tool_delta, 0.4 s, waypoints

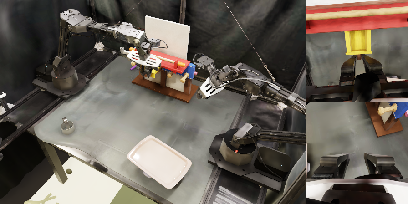R 197 641 746, -39 82 42, 71 -2 70, 29. L -29 658 896, 12 96 24, 87 2 -49, 14. Camera 855, 0 68 74, 100 0 0

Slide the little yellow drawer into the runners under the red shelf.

R500500500500500500501 L514501504500499499486
